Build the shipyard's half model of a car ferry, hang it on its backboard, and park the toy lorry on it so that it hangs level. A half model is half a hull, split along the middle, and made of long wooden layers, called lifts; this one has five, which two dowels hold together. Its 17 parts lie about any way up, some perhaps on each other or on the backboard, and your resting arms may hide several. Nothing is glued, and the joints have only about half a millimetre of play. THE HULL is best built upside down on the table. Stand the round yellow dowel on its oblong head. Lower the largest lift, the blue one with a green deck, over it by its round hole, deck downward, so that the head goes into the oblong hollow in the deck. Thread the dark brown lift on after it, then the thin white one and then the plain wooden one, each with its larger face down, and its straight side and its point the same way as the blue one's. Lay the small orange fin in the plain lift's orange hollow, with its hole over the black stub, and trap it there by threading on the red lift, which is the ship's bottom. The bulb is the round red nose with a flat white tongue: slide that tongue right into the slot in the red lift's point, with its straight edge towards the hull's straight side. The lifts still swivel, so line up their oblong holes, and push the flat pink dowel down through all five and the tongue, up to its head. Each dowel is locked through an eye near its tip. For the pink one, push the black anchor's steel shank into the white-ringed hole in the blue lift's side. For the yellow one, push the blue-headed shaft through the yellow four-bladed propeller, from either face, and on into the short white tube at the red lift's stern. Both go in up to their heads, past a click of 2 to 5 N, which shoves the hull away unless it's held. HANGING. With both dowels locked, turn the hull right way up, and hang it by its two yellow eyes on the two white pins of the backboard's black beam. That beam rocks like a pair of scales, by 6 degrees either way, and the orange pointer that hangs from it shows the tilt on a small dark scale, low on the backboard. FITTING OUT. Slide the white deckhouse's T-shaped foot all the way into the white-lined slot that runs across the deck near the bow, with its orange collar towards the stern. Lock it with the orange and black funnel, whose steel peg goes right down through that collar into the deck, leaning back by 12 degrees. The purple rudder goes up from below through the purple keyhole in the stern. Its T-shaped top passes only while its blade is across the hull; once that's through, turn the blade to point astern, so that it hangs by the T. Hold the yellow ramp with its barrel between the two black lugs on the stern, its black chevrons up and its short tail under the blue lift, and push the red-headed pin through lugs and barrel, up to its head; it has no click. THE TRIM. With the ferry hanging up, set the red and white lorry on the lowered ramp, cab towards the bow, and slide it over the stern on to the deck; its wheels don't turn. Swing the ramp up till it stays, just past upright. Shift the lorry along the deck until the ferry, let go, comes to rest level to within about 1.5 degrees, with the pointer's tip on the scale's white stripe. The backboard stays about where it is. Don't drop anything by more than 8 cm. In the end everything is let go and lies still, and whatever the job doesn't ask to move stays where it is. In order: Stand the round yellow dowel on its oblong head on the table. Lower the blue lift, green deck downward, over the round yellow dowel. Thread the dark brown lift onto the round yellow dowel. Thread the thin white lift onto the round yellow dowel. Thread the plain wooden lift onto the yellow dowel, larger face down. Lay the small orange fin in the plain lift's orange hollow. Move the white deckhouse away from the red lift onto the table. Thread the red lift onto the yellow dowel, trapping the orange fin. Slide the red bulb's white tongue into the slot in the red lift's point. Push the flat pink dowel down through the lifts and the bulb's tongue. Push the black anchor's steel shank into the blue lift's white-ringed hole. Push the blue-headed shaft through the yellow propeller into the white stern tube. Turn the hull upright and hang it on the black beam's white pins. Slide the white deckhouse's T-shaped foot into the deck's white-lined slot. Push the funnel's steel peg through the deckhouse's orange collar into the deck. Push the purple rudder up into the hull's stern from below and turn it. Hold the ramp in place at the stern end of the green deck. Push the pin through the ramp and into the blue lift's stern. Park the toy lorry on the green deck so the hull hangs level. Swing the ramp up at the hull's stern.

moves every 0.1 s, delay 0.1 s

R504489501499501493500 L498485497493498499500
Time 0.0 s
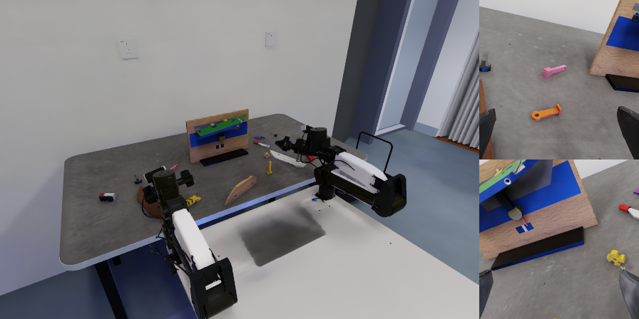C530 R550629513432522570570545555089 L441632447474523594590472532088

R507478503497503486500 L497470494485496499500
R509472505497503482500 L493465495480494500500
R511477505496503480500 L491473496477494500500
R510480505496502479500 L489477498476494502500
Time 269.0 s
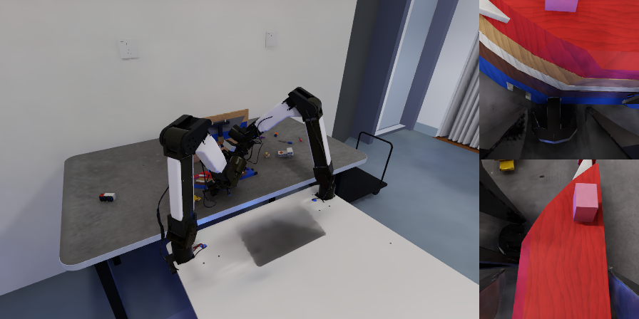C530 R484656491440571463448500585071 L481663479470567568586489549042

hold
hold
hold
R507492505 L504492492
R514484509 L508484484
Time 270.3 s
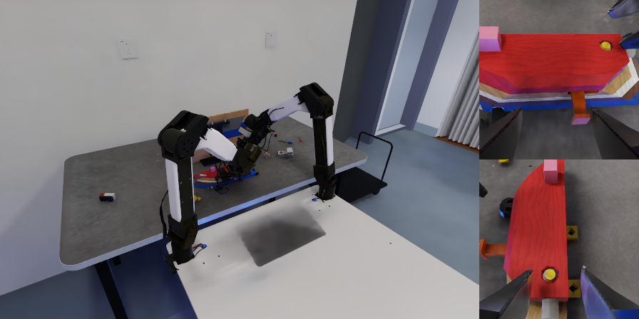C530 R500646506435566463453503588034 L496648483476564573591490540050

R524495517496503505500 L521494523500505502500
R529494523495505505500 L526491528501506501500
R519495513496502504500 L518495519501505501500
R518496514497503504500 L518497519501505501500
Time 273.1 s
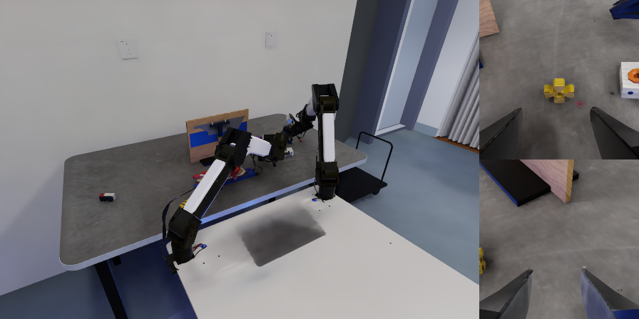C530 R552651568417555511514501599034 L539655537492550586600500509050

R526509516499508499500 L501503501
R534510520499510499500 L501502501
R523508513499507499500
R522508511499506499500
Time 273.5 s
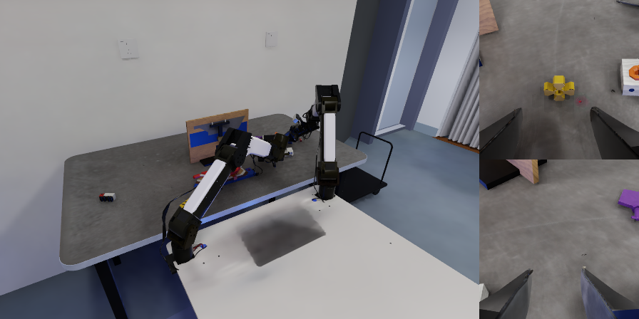C530 R562652574419555520524500597034 L539656537492550586600501508050

R527509514499507499500
R533511516499509499500
R524508511499506499500
R519507508499505500500
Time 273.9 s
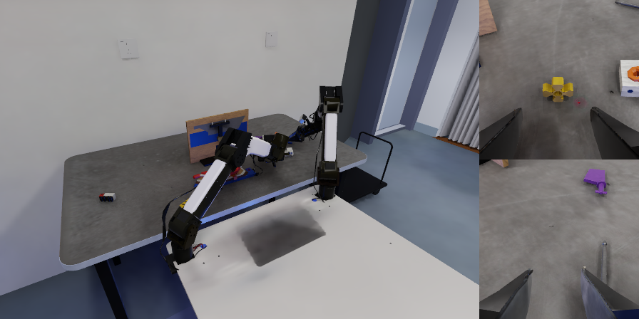C530 R572654579421555527532499595034 L539656537493550586600500508050

R518507506498505500500
R518508505498505500500
R515506504499504500500
R511506504499503500500
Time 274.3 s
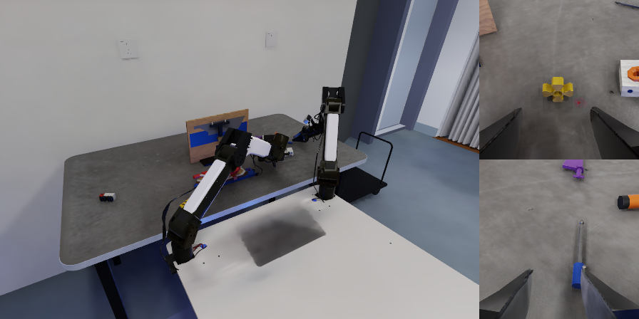C530 R578656581423555531537499593034 L539656537493550586600500508050

R509505503
R508505503498502500500
R508505502
R508505501498502500500
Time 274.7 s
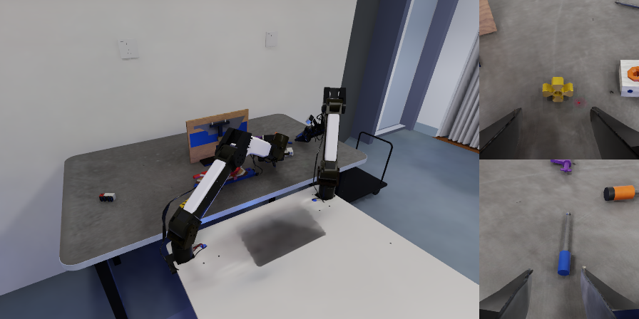C530 R581656583423555533539499592034 L539656537493550586600500508050

R507506500
R505505500498502500500
R502505499
R501504499
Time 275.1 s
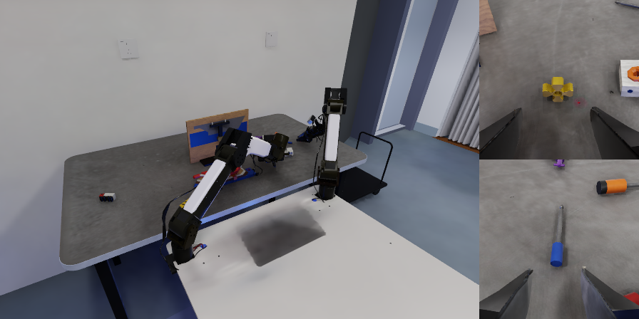C530 R583657583424555534541499591034 L539656537493550586600500508050

R500504499
R500503499
R501503499
R501503499
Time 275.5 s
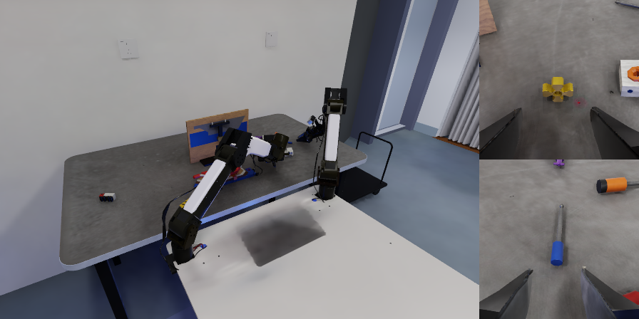C530 R583657583424555534541499591034 L539656537493550586600500508050

R500503499
R500503500
R500502500
hold
hold
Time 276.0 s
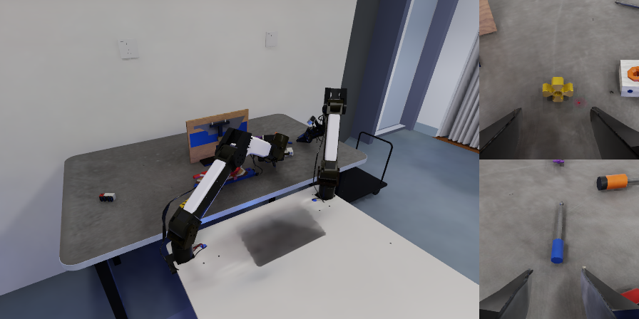C530 R583658583424556534541500591034 L539656537493550586600500508050

hold
R492506504500503500500 L500503508500501499500
R486511507501506500500 L499506514
R486508509502506499500 L498508512
R491502511503503499500 L498508511
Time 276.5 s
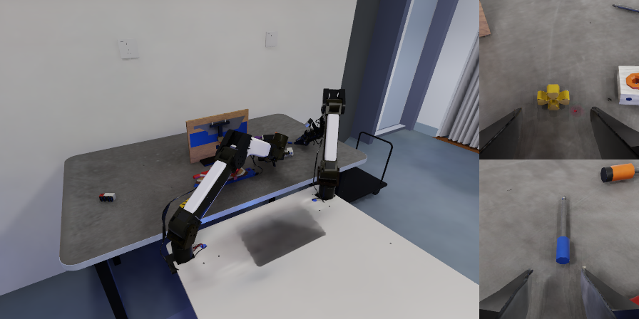C530 R578662584426556537545502589034 L539658541494550587600499508050

R494500509 L500507510
R495501505 L500506506
R495503504 L499506504
R495504504 L499504504
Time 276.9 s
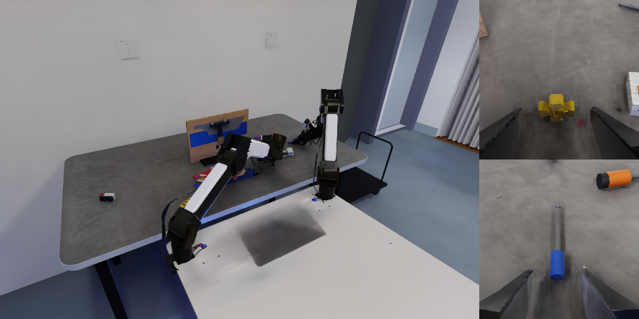C530 R577662586427556539547500589034 L539659545494550587600499507050

R495505504 L499504504
R496503503 L499504502
R498501502 L499505503
L500505505
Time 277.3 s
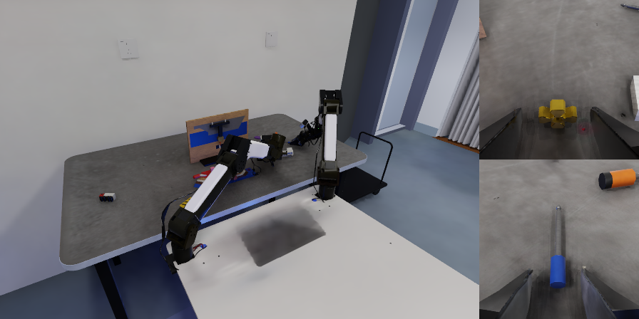C530 R575664587427556539547500589034 L539660546494550587600499507050

L499505504
L499504502
L500502500
R500500501500500500466 L500502499500501501460
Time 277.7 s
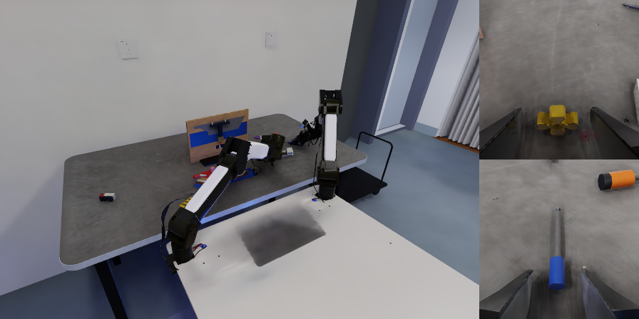C530 R575664587427556539547499588034 L539661548494550587600499507050

R500500500500500500466 L500502499500501501460
R500499500500500500481 L500501499500500500464
R500499501500500500491 L500499500500500500473
R500499500500500500491 L500499500500500500473
